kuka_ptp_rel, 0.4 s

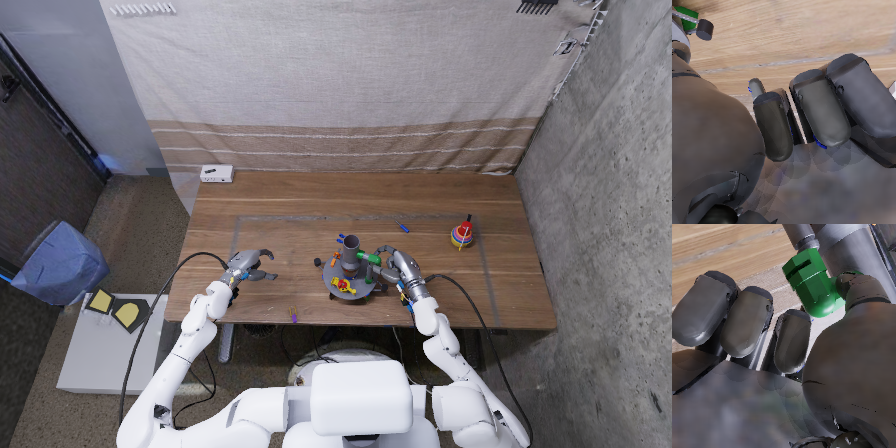R joints -76 -35 -9 -147 -15 -33 4, 476 -76 261, 36 78 -50, -91 42 0, 25, tips -48 -148 230, -47 -180 231, -22 -142 136, 2 -144 130, 17 -149 127. L joints 94 68 -28 -125 -2 9 -13, 478 274 209, 8 -45 -89, 96 27 -5, 58, tips -79 136 216, -78 204 217, -40 150 120, -16 154 117, 1 158 112. Camera -108 40 1402, 54 1 -84, -1 -100 -2

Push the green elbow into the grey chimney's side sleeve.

R: PTP_REL {A1 1.16, A2 0.17, A3 -1.44, A4 0.14, A5 -0.60, A6 -0.82, A7 -0.13}
R: GRIP(0.0)
L: GRIP(59.8)
